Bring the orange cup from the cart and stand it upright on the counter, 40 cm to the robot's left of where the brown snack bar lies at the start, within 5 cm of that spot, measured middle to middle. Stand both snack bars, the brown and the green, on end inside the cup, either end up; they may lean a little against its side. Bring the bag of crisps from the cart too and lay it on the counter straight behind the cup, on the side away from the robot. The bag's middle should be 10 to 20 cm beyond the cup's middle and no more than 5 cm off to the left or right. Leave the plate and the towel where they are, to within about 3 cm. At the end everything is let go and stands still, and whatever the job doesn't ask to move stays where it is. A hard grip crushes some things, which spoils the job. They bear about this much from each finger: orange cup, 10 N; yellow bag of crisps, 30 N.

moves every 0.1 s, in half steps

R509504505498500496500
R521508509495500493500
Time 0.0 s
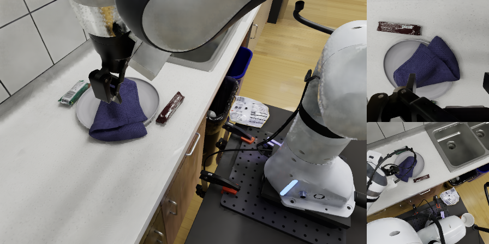C548 R473581349495595530457525413088e590485316

R547518522490502484500
R573528533485502478500
R609542543476504466500
R634550550468506459500
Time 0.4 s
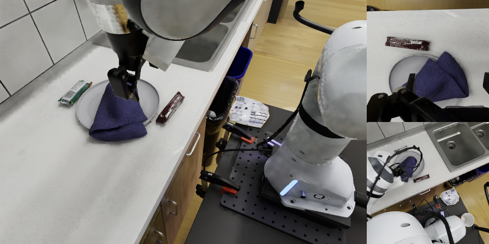C548 R483585355507597525459525412088e590484317

R652556557465506454500
R656558561462506452500
R661560562460506450500
R662562560459508449500
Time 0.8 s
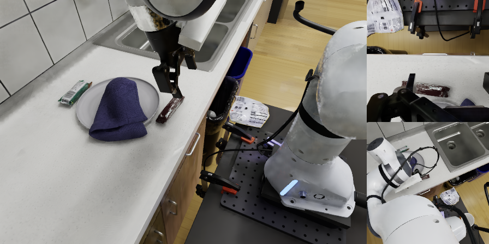C548 R503592364528595510461521410088e589484320

R661562562461508449500
R658560568463506447500
R659558570464504446500
R660558572462504444500
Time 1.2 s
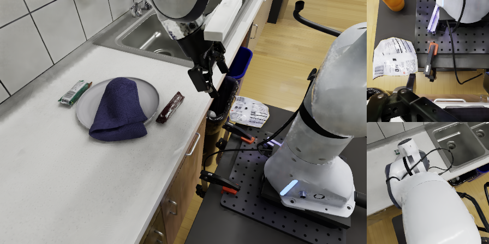C548 R529603374553584489462512408088e578481328

R662558573462506444500
R661556574461506443500
R655554575462506444500
R649552576462506444500
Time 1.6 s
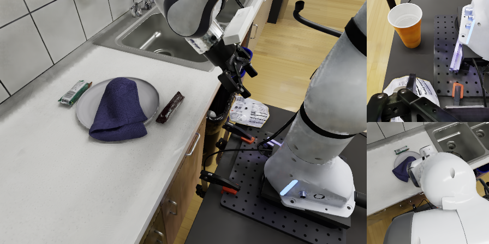C548 R554612384572564474461506408088e564482343

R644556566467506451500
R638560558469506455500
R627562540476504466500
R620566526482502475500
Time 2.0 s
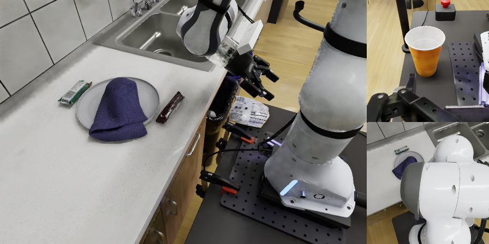C548 R575622391582544464459501409088e551489361

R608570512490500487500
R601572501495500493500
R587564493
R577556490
